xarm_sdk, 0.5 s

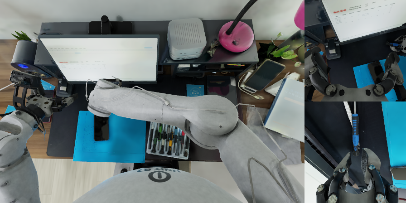R 372 141 45, 26 -12 -96, -88 39 -28, 22. L 356 352 207, 79 -21 -58, -25 -97 2, 120. Camera 185 9 757, 23 2 -97, 1 -100 -2
right.set_servo_cartesian([371.9, 141.5, 45.0, -163.6, 0.0, -114.0])
right.set_gripper_position(152)
left.set_servo_cartesian([355.7, 351.7, 206.7, 178.5, -54.5, -13.0])
left.set_gripper_position(850)

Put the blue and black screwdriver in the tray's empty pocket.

right.set_servo_cartesian([377.7, 137.8, 23.9, -165.3, 0.2, -114.5])
